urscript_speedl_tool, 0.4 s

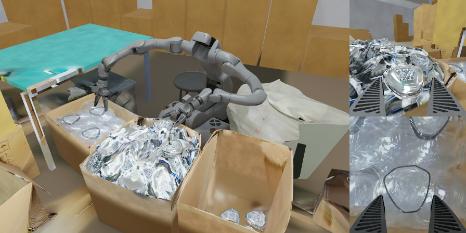R -608 1162 1825, -17 96 -24, -81 0 58, 119. L -38 988 1387, -78 27 -56, -58 1 82, 119. Camera 1552, 0 56 83, 100 0 0

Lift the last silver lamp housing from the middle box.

speedl(in_tool([0.000, 0.000, 0.000, 0.00, 0.00, 0.00]), a=5) # right
rq_move(0) # right
speedl(in_tool([0.000, 0.001, 0.000, 0.00, 0.00, 0.00]), a=5) # left
rq_move(1) # left
